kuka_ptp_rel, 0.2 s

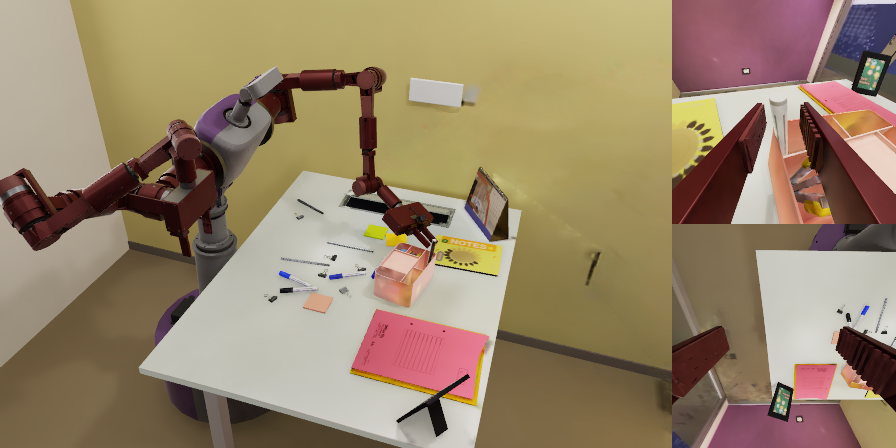R joints 118 25 -43 -113 137 116 -135, 182 -473 417, 0 1 -100, -1 100 1, 92. L joints 143 -87 -105 -91 -149 -57 -1, 663 113 130, 80 -52 -30, -49 -85 19, 28. Camera 918 -1470 1279, -29 77 -56, 94 35 0

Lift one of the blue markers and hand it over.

L: PTP_REL {A1 -1.59, A2 0.47, A3 -0.02, A4 -1.03, A5 0.15, A6 0.60, A7 -0.22}
L: GRIP(27.8)
